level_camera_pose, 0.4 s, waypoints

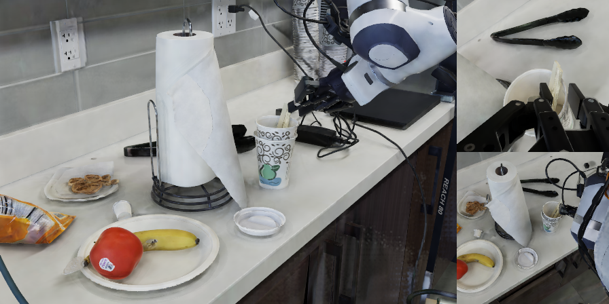R 141 334 1099, -63 55 55, 77 41 48, 28. Camera 499, 0 36 93, 100 0 0
R535583525437555555577541548028

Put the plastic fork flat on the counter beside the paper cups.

R534584528437554556577540549028
